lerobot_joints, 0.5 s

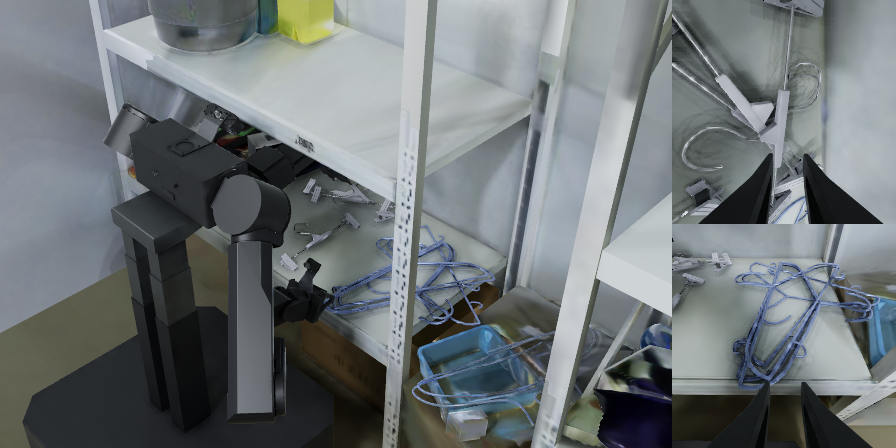R joints 40 35 34 -134 -7 -46 14, 194 -213 112, 91 2 -41, 2 -100 0, 23. L joints 47 8 -1 59 67 73 -20, 628 130 84, 52 -10 -85, 84 -15 53, 23. Camera -833 -1286 1410, 57 57 -59, 71 -70 0
{"right_j1.pos": 40.2, "right_j2.pos": 34.9, "right_j3.pos": 34.2, "right_j4.pos": -134.3, "right_j5.pos": -7.2, "right_j6.pos": -46.3, "right_j7.pos": 14.3, "right_grip.pos": 23, "left_j1.pos": 46.5, "left_j2.pos": 7.9, "left_j3.pos": -0.8, "left_j4.pos": 59.4, "left_j5.pos": 67.2, "left_j6.pos": 73.3, "left_j7.pos": -20.3, "left_grip.pos": 23}

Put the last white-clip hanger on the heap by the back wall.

{"right_j1.pos": 40.2, "right_j2.pos": 34.9, "right_j3.pos": 34.2, "right_j4.pos": -134.3, "right_j5.pos": -7.2, "right_j6.pos": -46.3, "right_j7.pos": 14.3, "right_grip.pos": 24, "left_j1.pos": 45.0, "left_j2.pos": -3.8, "left_j3.pos": -26.5, "left_j4.pos": 68.6, "left_j5.pos": 69.4, "left_j6.pos": 79.4, "left_j7.pos": -42.0, "left_grip.pos": 24}
